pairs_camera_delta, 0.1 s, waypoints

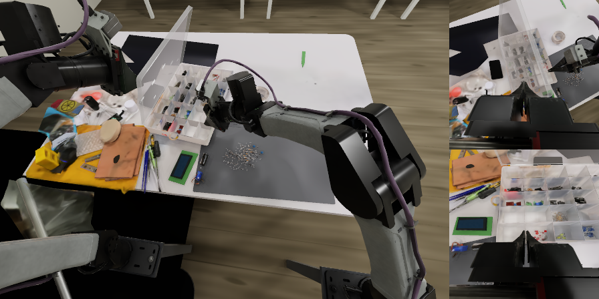R -60 -94 629, -82 -4 57, 32 -86 41, 2. L -226 -179 485, 52 -41 75, 83 47 -31, 0. Camera 564, -7 -46 -89

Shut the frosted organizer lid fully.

R: position x=+0 y=+0 z=+0 rotation rx=-0.3 ry=+0.2 rz=+0.3 grip=-2 | L: position x=+8 y=-2 z=-11 rotation rx=+1.2 ry=+0.0 rz=-1.4
